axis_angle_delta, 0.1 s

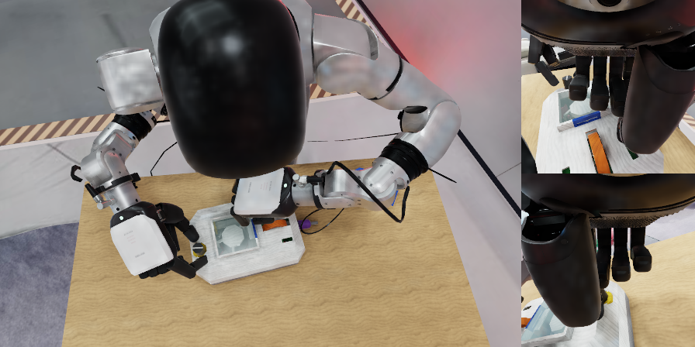R 167 -113 267, -8 57 -82, 98 20 4, 32, tips 4 91 209, -10 171 199, -14 78 131, -32 80 122, -51 87 115. L 91 18 256, -31 16 -94, 39 92 3, 5, tips -59 -108 196, -68 -152 184, -50 -79 119, -66 -79 108, -83 -84 96. Camera 295 -6 895, -39 5 -92, 13 99 0

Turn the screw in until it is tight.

right position: 0.2 -0.3 1.2; rotation: 0.03 -0.06 1.00 8.0; gripper: 4.0; thumb: 0.0 0.0 0.0; index: 0.0 -0.1 0.0; middle: 0.0 0.0 0.0; ring: 0.0 0.0 0.0
left position: -0.1 0.7 -0.5; rotation: 0.95 0.32 -0.03 1.6; gripper: 0.4; thumb: 0.0 0.1 0.0; index: 0.0 0.0 0.0; ring: 0.0 0.0 0.0; little: 0.0 0.0 0.0
